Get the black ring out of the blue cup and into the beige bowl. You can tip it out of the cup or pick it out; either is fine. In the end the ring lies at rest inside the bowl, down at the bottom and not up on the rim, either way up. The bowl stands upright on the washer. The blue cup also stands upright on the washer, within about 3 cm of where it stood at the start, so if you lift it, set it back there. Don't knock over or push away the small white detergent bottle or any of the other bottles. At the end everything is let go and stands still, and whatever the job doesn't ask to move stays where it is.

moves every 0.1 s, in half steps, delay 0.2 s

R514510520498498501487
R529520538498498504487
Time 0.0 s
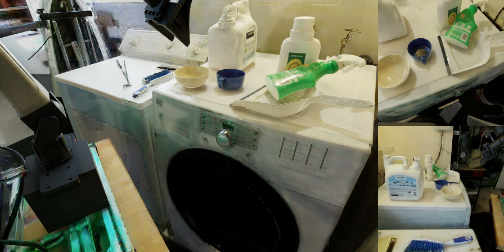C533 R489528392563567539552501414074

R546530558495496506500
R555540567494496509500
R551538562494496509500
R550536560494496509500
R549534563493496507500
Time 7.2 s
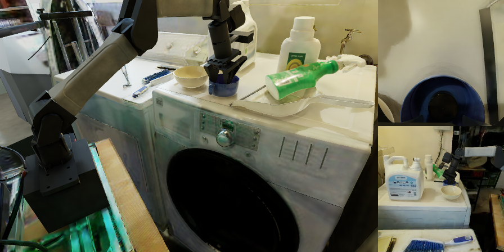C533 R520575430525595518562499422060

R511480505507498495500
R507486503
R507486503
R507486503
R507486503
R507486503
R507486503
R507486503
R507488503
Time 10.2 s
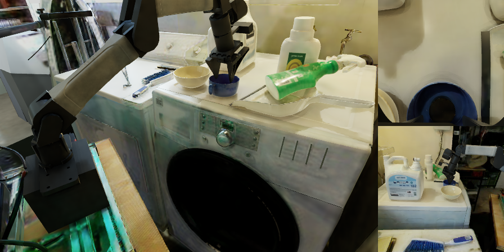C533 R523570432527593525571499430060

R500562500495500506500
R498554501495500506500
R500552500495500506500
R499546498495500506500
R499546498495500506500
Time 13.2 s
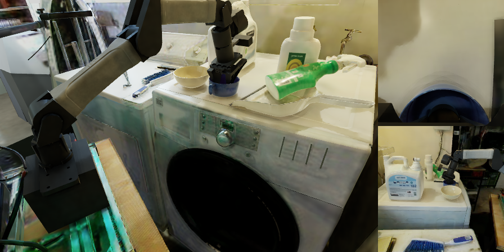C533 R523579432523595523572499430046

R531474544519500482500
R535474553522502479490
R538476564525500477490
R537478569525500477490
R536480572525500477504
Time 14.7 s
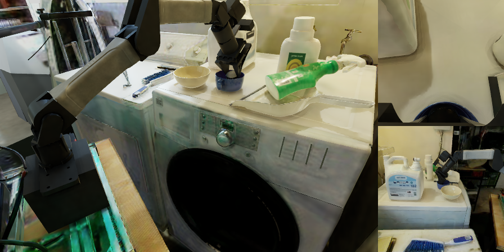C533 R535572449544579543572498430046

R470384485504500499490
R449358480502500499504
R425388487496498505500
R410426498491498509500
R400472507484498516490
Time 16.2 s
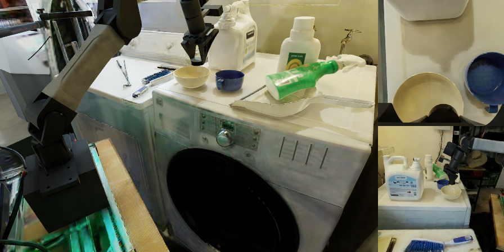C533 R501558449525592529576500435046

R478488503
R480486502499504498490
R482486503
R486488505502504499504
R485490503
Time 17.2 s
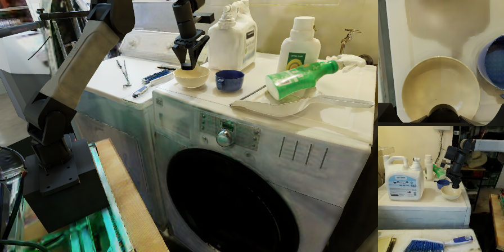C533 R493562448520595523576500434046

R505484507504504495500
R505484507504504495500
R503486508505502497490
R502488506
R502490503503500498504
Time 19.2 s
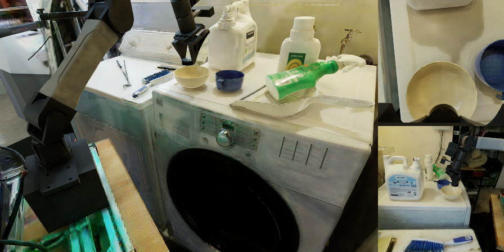C533 R493558450523594526574500433046

hold
hold
R502496503502500499504
R502494503
R502492503
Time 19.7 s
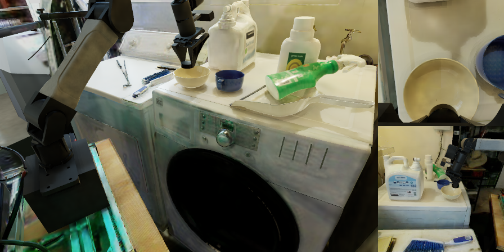C533 R493560449522594524574499433046

R506504508502502499490
R509514513502506499490
R512530521502510499504
R516550526500514500500
R516566523498512501500
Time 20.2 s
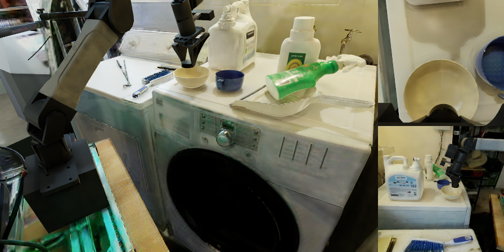C533 R493560450524594525573500432046

R513568518497510502490
R511558512497506502490
R507544507
R505542504497502502504
R504542502
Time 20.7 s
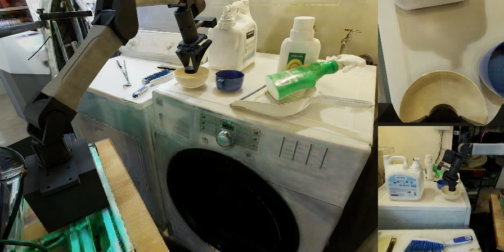C533 R496567453526594524569500428046

R503546500
R502546499495500503490
R500548497495500503490
R500548497493500505490
R500542497495500503504
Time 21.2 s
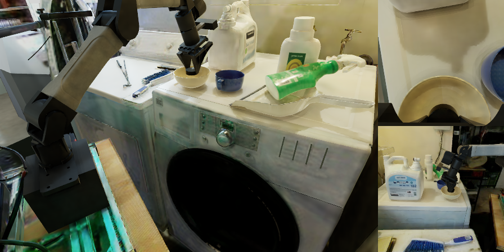C533 R497569455527593525569500427046

R503534500
R503530500497500502515
R500528497495500503514
R499528496495500503511
R499528496495500503500
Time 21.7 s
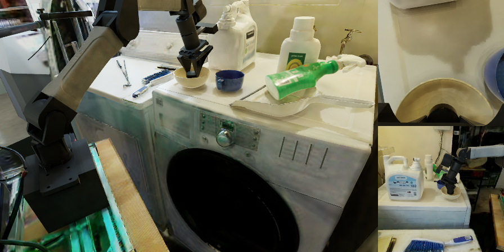C533 R497572455526593525569500427056

R499526496495500503500
R499524496495500503500
R499518496
R500506497
R502492499
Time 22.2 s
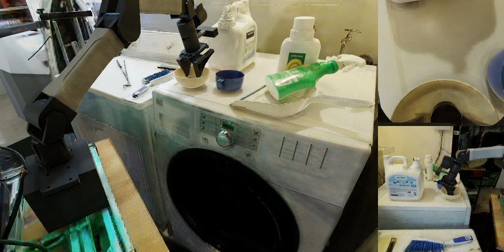C533 R497575455525594523569499427059

R502490499
R502490499
R502490499
R500490500
R500490500
R500490500
R500492500
R500492500
R500490500
R500492500
R500492500
R499478498
R495464496
R491444491
R487428489
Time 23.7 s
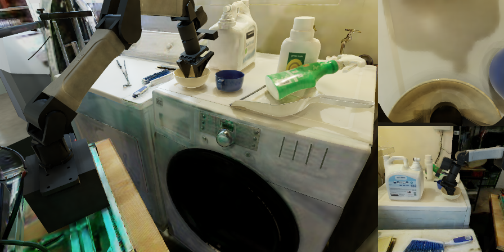C533 R496576454524595522569499427059

R479408481
R472396474
R460392464
R454396459
R462432471
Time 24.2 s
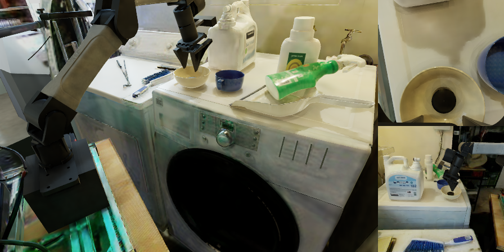C533 R494563451525594523569499427059

R472474478
R484512487492502506500
R489530491490502507500
R490528493493502507500
R490528497493502507500
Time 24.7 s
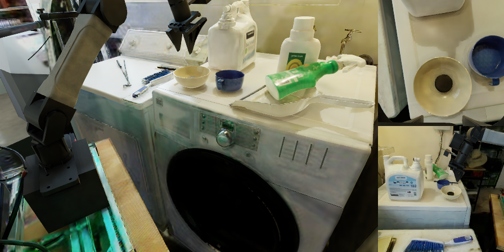C533 R490548448527593526569500428059

R492524499495502506500
R497516502
R498516504
R500514503
R501512502
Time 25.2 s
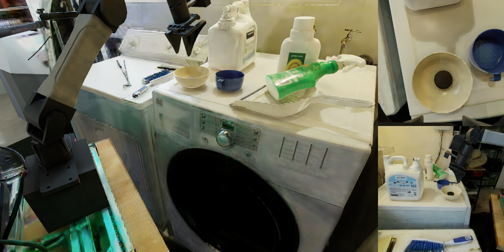C533 R489550447526594523568500427059

R501510502
hold
hold
hold
hold
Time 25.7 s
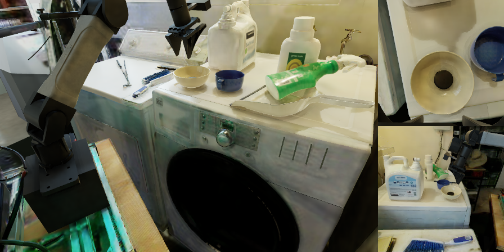C533 R489552447525594522568499427059

hold
hold
hold
hold
R501496502
R501496502
R501496502
R501496502
R501496502
R501496502
R501496502
R501496502
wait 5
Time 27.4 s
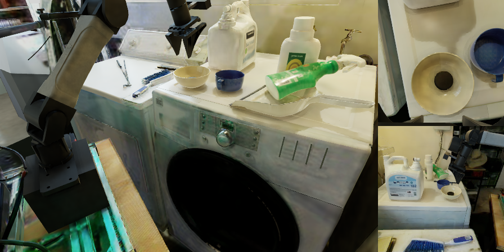C533 R489551447525594523568500427059

done
